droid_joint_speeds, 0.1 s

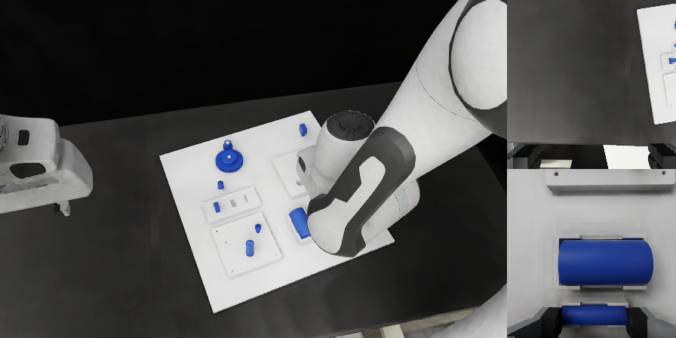R joints -13 17 12 -156 -26 173 -30, 381 -211 32, 0 1 -100, 98 18 1, 48. L joints 0 -38 0 -159 -1 120 44, 328 249 298, -1 -2 -100, 2 -100 2, 78. Camera -8 16 796, 57 -12 -81, -21 -98 0

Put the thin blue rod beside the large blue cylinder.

[-0.01, 0.00, 0.01, 0.01, 0.01, -0.01, -0.02, 0.87, 0.00, 0.00, 0.00, 0.00, 0.00, 0.00, 0.00, 0.00]
